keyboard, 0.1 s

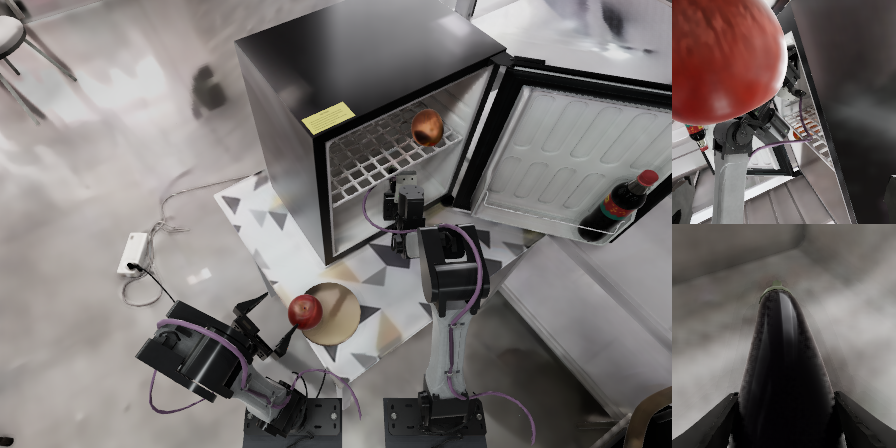R 151 879 644, -3 43 90, 100 0 4, 44. L -145 833 291, 63 15 76, -70 -32 64, 89. Camera 962, -2 85 53, 100 2 0

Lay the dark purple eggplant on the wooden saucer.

R> a1 r6 w1 i1 x5 L> a1 w1
